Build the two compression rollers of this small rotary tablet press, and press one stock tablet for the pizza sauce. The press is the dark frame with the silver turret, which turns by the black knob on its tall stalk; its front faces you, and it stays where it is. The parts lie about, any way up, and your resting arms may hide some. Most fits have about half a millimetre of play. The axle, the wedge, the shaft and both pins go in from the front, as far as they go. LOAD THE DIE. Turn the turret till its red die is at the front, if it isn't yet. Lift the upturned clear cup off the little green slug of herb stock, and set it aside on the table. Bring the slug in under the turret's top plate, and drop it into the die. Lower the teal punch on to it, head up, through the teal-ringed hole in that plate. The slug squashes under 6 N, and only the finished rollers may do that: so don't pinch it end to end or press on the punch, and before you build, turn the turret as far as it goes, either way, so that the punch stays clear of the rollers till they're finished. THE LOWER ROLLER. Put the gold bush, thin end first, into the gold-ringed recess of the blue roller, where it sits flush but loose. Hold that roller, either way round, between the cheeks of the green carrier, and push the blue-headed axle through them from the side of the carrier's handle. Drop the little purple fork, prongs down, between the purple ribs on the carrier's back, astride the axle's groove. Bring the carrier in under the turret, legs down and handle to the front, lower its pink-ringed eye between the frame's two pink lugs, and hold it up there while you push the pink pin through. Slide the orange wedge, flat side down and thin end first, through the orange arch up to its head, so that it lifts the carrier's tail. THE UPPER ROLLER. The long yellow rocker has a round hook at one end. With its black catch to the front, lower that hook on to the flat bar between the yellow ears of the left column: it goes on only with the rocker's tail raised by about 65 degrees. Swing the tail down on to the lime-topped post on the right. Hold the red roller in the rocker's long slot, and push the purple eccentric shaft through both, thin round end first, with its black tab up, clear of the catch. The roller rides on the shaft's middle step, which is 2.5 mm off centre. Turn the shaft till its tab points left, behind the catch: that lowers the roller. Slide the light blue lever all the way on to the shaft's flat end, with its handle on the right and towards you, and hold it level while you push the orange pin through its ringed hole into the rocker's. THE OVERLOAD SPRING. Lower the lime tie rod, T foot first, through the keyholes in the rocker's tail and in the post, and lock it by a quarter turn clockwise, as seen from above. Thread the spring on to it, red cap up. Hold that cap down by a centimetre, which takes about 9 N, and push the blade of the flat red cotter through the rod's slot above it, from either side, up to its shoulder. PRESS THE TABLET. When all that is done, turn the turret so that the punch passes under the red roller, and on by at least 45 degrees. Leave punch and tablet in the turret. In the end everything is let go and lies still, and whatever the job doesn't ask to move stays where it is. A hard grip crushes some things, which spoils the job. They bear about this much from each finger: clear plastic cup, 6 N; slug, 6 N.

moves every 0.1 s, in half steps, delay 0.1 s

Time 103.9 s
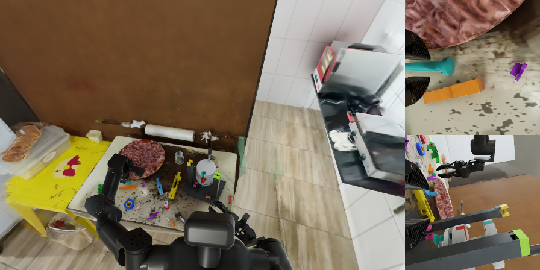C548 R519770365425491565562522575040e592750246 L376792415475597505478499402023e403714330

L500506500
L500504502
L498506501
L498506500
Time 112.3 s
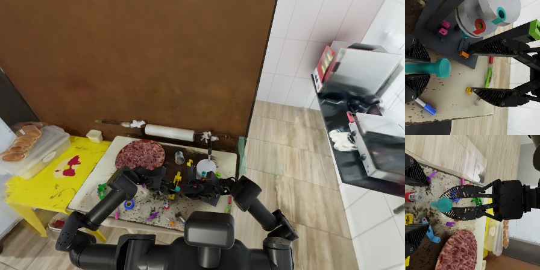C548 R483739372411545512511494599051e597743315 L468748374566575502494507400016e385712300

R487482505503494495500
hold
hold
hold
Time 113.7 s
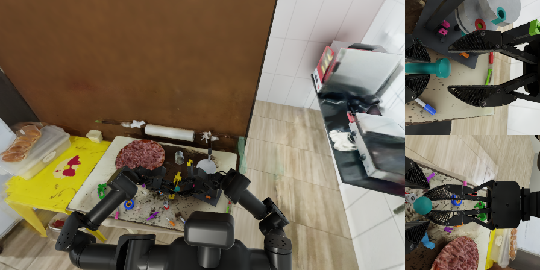C548 R474739373414550509506493600045e588738326 L468748374566575502494507400016e385712300

R485506501e498494508
R491506502
R495504503500500498460
R498500501500500500460
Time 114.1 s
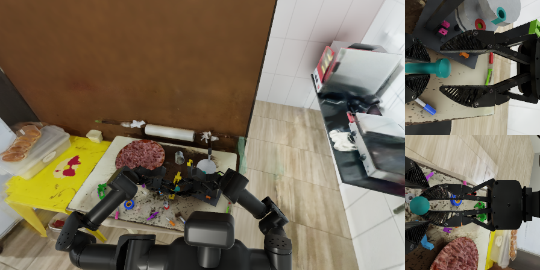C548 R472740373414550508506493600039e588737327 L468748374566575502494507400016e385712300

R498498501500500500466
R498498500500500500476
R498498500500500500475
R498498500500500500475
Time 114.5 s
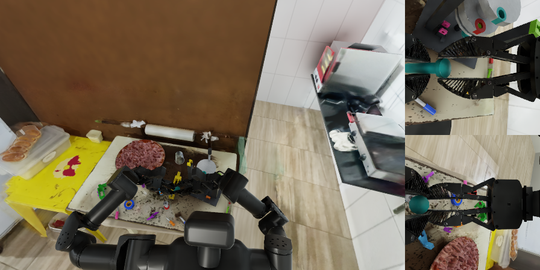C548 R472740373414551509506493600026e588737328 L468748374566575501494507400016e385712300

hold
hold
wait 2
L500500500500500500514
L500500500500500500514
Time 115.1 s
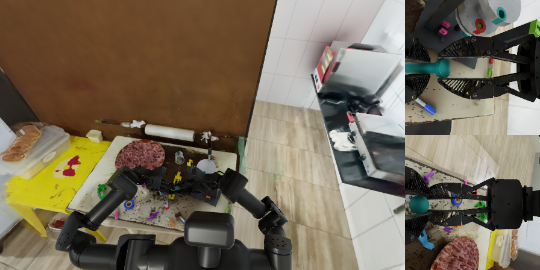C548 R472740373414551509506493600026e588737328 L468748374566575502494507400016e385712300

L500500500500500500512
L500500500500500500505
hold
hold
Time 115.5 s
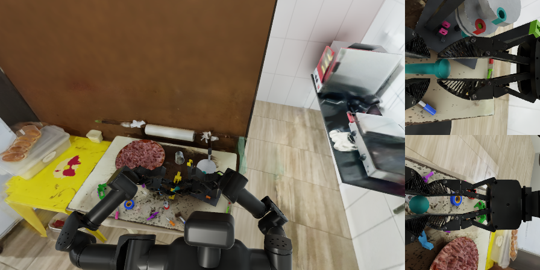C548 R471740373414551509506493600026e587737328 L468748374566575502494507400028e385712300

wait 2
L494492499
L490486500
L486486499
L488488499
L490492500
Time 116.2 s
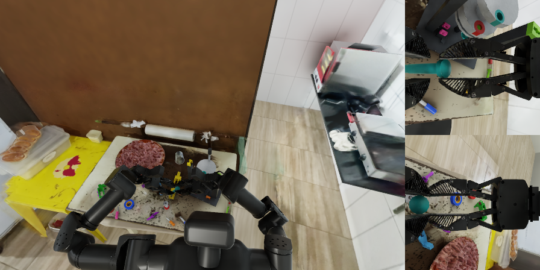C548 R471740373414551509506493600026e588737328 L467745374566575502494507400028e385710300

L490492500
L490492500
L490492500
L492494498
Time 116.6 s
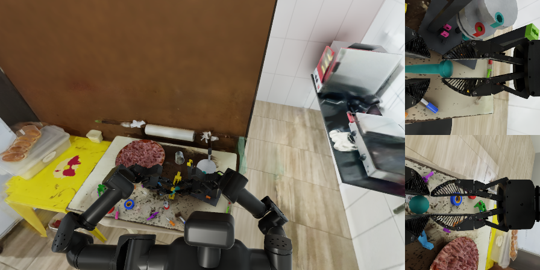C548 R471740373414551509506493600026e588737328 L465743374566575502494507400028e384709299

Re510492502 L492494498
Re511492505 L492494500
R503502503 L494496501
L494496499
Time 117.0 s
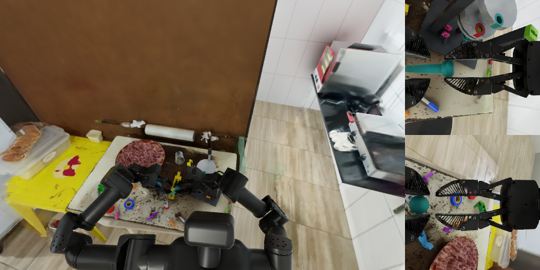C548 R471740373414551509506493600026e589736328 L464742374566575502494507400028e383708299

L494496499
L494496499
L494496499
L494496499
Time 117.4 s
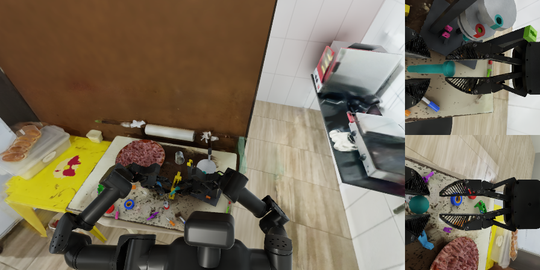C548 R472740373414551509506493600026e589736328 L463741374566575502494507400028e383707298

L496498501
L496498499
L496496499
L494494499
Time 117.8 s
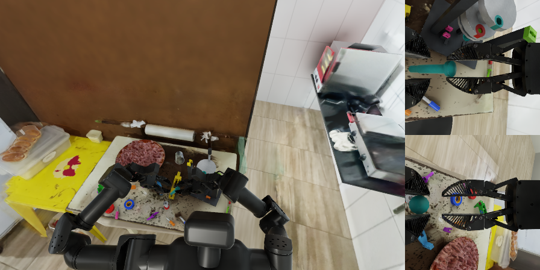C548 R472740373414551509506493600026e589736328 L462740374566575502494507400028e383707298

L494496499
L494496501
L496498499
hold
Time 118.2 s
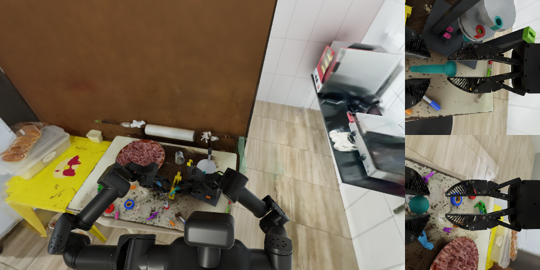C548 R472740373414551509506493600026e589736328 L461739374566575502494507400028e383706298

Re507494504
Re507494504
hold
hold
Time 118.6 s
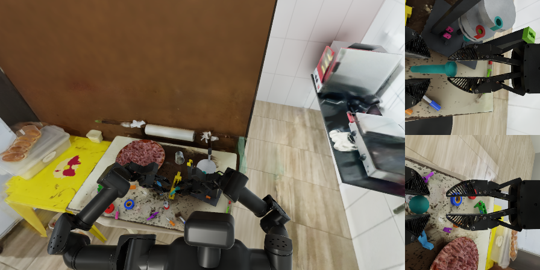C548 R472740373414551509506493600026e590735329 L461739374566575502494507400028e383706298

hold
hold
R521466515502490492490
R542434532502482484490
R559414557505482479490
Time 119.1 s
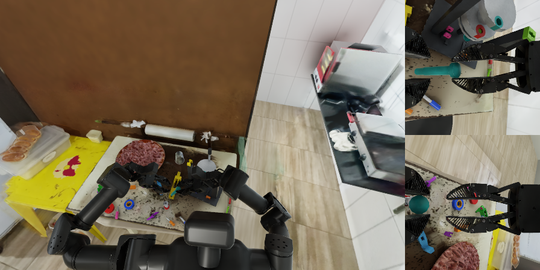C548 R474737373416554503500494600026e591729332 L461739374566575502494507400028e383706298

R561418555504482474490
R567428558505486470490
R572436562503488468490
R568454559503494470490
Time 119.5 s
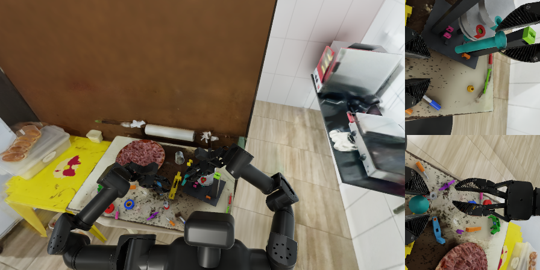C548 R487722383428569492485495599026e593706344 L461739374566575502494507400028e383706298

R561468555502500474490
R552478543501500478490
R534486530501500486490
R528496523500502490490
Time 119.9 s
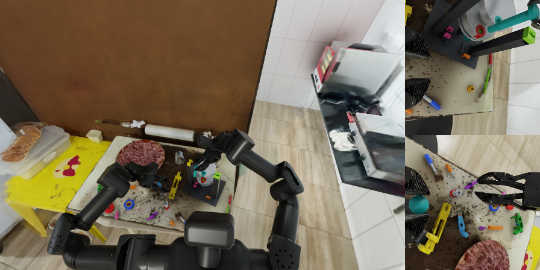C548 R498716392440580491482497598026e594689347 L461739374566575502494507400028e383706298

R528506521500502490490
R526504522500502492490
R523504518500502492490
R519502515499502494490
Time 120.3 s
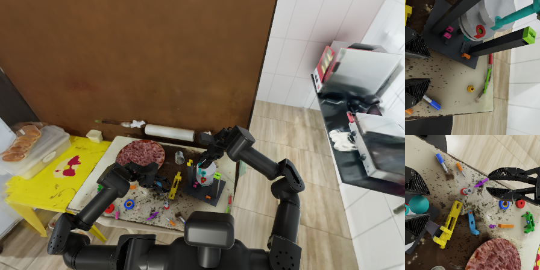C548 R503717396446584491482499598026e593685347 L461739374566575502494507400028e383706298

R516502512501502496490
R514502511501502496490
R514502511499502494490
R514502511
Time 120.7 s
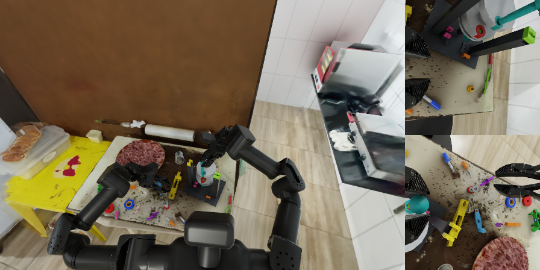C548 R506717398449585492484500599026e593684347 L461739374566575502494507400028e383706298

R508500508501500496490
R505500503
hold
hold
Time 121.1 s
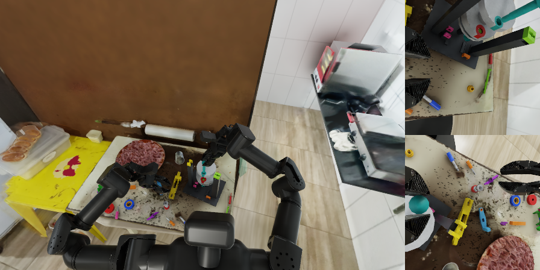C548 R508718399451587492484500599026e593682347 L461739374566575502494507400028e383706298

hold
R500506500
R500512500502502499490
R500516500
R502514500
R501510502
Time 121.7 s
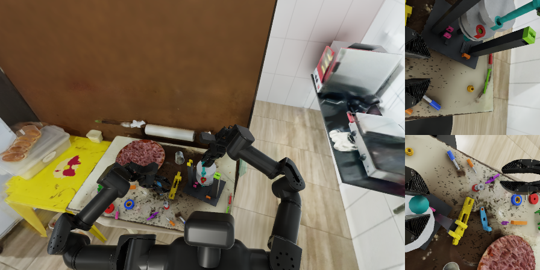C548 R508719399451587493484499599026e593683347 L461739374566575502494507400028e383706298

R501506502
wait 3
R502502500
R504502501
R502506500
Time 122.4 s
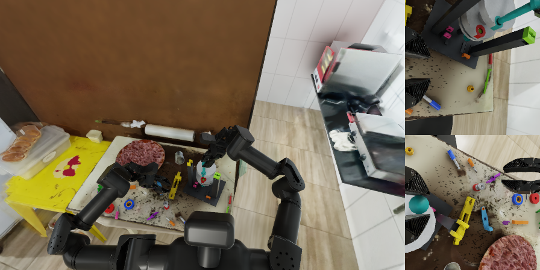C548 R508720399451587493485499599026e594684347 L461739374566575502494507400028e383706298

R500508500
R500520498
R500530500
R502536500
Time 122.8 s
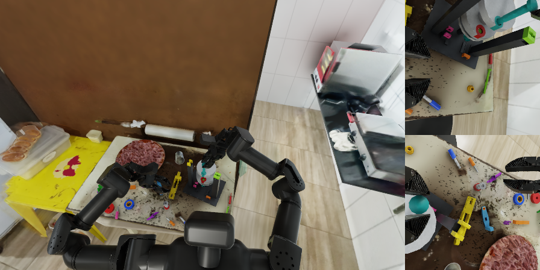C548 R508723399451587493485499599026e594685347 L461739374566575502494507400028e383706298

R502536499
R502536499
R502536500
R502534500
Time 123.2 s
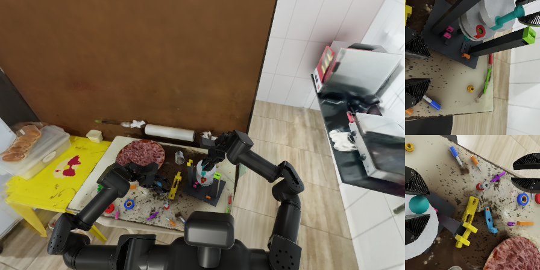C548 R508730399451587493485499599026e595689346 L461739374566575502494507400028e383706298

R500528500
R500524500
R502514500
R502510500
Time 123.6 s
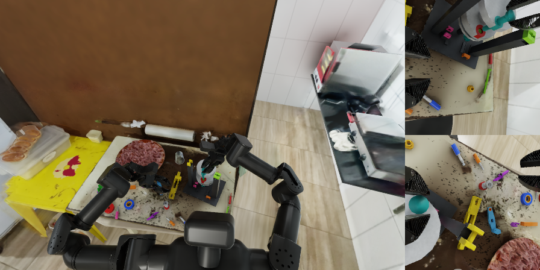C548 R508735399451587493485499599026e595692346 L461739374566575502494507400028e383706298

R502512500
R502516500
R502516500
R502514500
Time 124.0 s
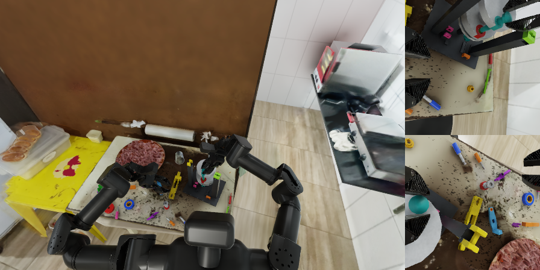C548 R508738399451587493485499599026e596693346 L461739374566575502494507400028e383706298

R502508500
hold
hold
hold
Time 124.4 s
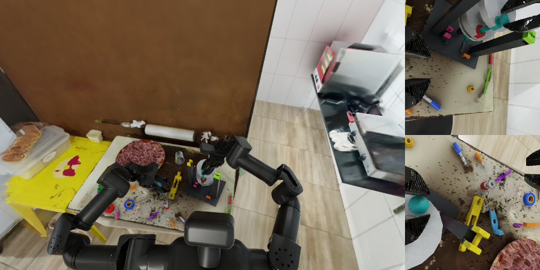C548 R508739399451587493485499599026e596694345 L461739374566575502494507400028e383706298

R500500500500500498514
R500500500500500498514
R500500500500500500512
R498500500500500500505
hold
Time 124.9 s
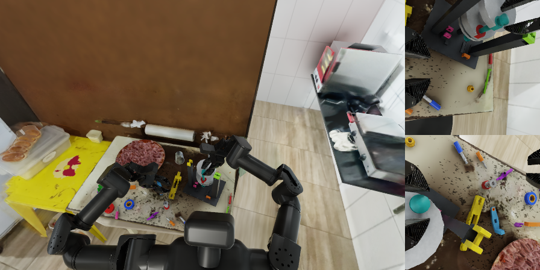C548 R508739399452587494485499599037e596694345 L461739374566575502494507400028e383706298

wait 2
R512474501
R526450504
R544420506500506502500
R552404506500512502500
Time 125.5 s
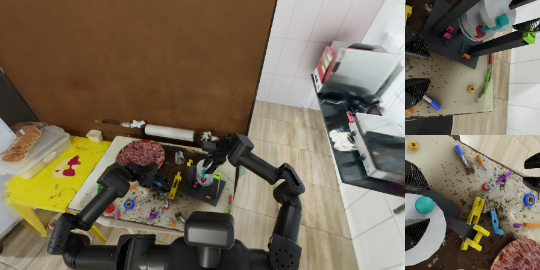C548 R512733399452587493485500599038e597690345 L461739374566575502494507400028e383706298

R556392507502520500500
R556390507502524500500
R538418529501520502500
R522446554501518502500
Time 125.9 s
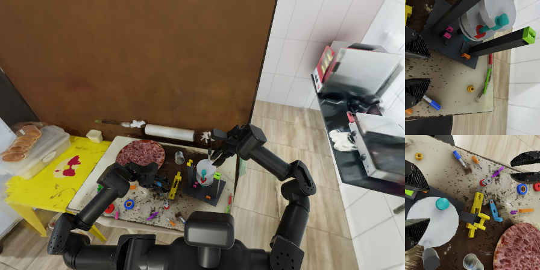C548 R522713401451587499499500600038e601681343 L461739374566575502494507400028e383706298

R513466558500516502500
R503486550500510500500
R496502544
R492510535500502500500
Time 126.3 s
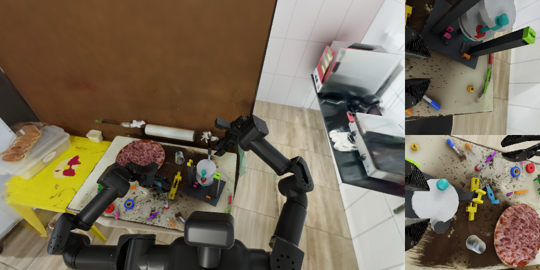C548 R524707412450586504508500600038e597676345 L461739374566575502494507400028e383706298

R496508528
R497506524500504500500
R496508518
R496506516
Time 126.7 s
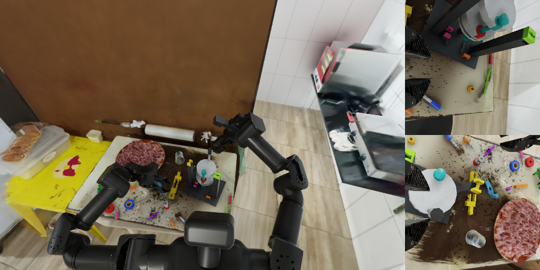C548 R523709417450586505510500600038e593676346 L461739374566575502494507400028e383706298

R498504516
R499504514
R497504514
R498504510
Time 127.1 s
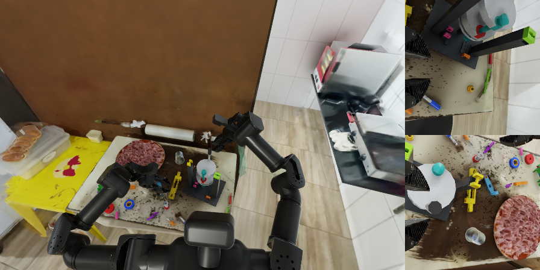C548 R522710420450586505510500599038e591676347 L461739374566575502494507400028e383706298

R499502504e498488500
Re502488499
R505498503
R505500503
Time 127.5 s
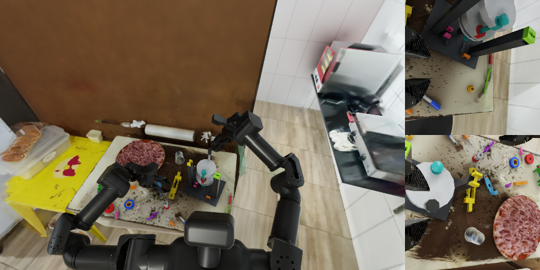C548 R522710421450586505510500600038e590675347 L461739374566575502494507400028e383706298

hold
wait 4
R490518500
R481532502
R482528498
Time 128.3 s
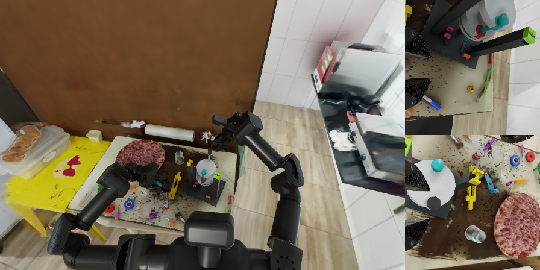C548 R522712422450586506510499599038e590675347 L461739374566575502494507400028e383706298

R482522498
R484520500
R484520498498502500500
R488512497
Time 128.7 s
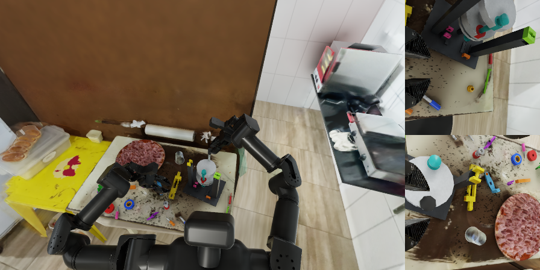C548 R519717422450587506511500599038e588678348 L461739374566575502494507400028e383706298

R488508499
R488510499
R488512499
R490514500
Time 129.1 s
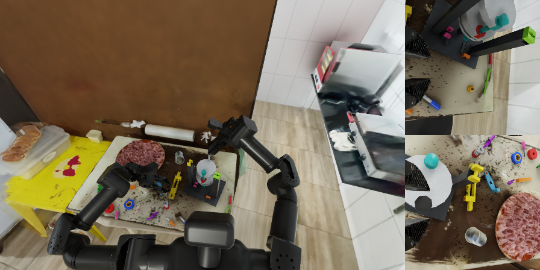C548 R517719422451587506511500599038e587679349 L461739374566575502494507400028e383706298

R488512499
R492506498500498500462
R494500499500498500462
R496500499500500500473
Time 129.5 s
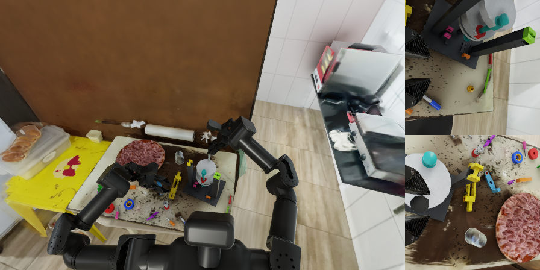C548 R516721422450587505511500599025e587680349 L461739374566575502494507400028e383706298

R498500500500500500478
R498500500500500500478
R498500500500500500478
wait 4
R485500503
R470500505
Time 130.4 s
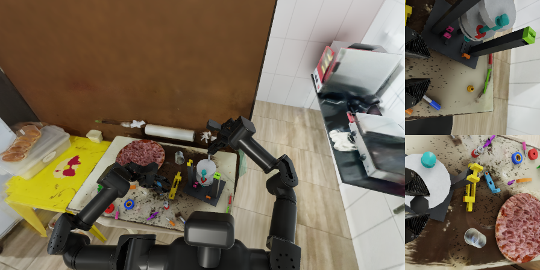C548 R516721422450587505511500599023e586680349 L461739374566575502494507400028e383706298

R465500502
R466500498
R467500492
R466500488
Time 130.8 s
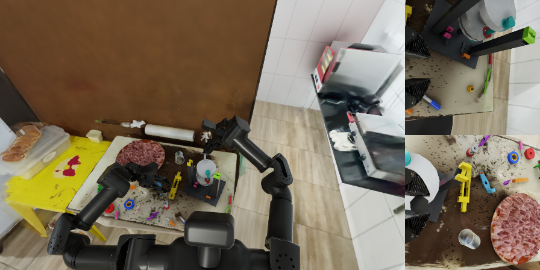C548 R509721422450587505511500599023e581680350 L461739374566575502494507400028e383706298

R479500491
R482500490
R484500488
R479500485
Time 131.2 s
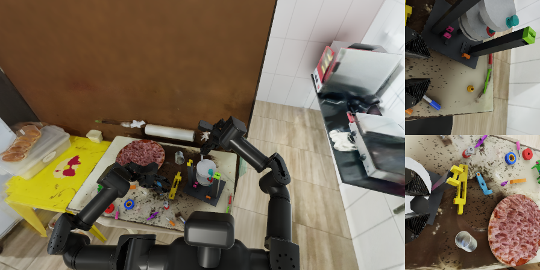C548 R505721420451587506511500599023e579680350 L461739374566575502494507400028e383706298

R486500489
R490500490
R490500490
R489500487
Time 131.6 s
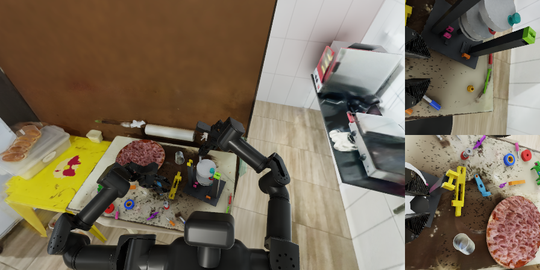C548 R503721418451587506511500599023e579680351 L461739374566575502494507400028e383706298

R489500487
R489500485
R492500490
R495500495
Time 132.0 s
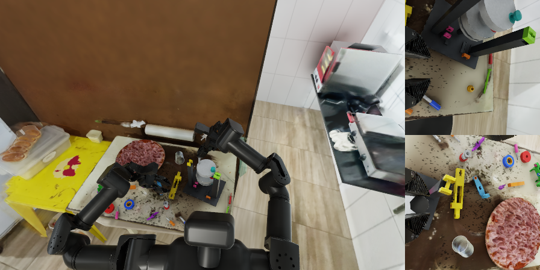C548 R501721416451587506512500599023e579680350 L461739374566575502494507400028e383706298

R497500497
R497500497
R495500497
R495500497
R495500497
R497500497
R497500497e504494499
R497500497
R497500497
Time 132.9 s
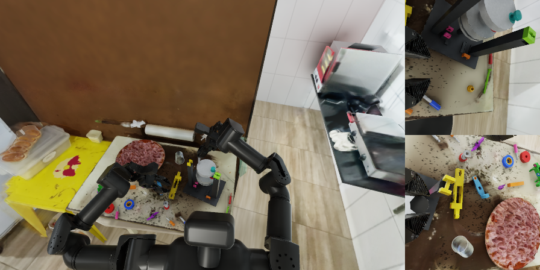C548 R501721416451587506512500599023e579680350 L461739374566575502494507400028e383706298

R497500497
R497500497
hold
R500500500
R500500500500498500518
R498500500500498500518
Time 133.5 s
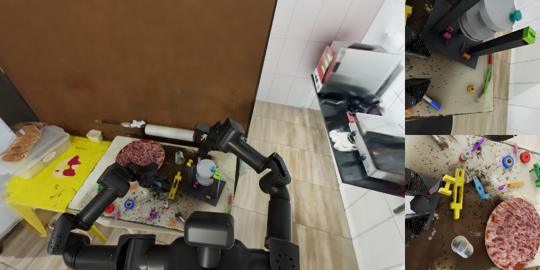C548 R501721416450587505511500599023e579680350 L461739374566575502494507400028e383706298

R500500500502500500516
R502500500500500500507
hold
R503500503
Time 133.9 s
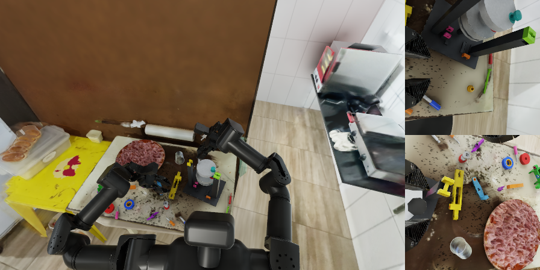C548 R501721416450587505510500599039e579680350 L461739374566575502494507400028e383706298

hold
hold
R515478499
R525456498
R536434479503494495525
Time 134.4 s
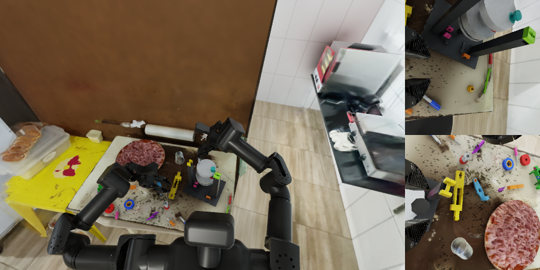C548 R502718416450587504510501599040e580678350 L461739374566575502494507400028e383706298

R539426456504486491525
R532452442507480487518
R523486436508478483506
R515504444504480484500
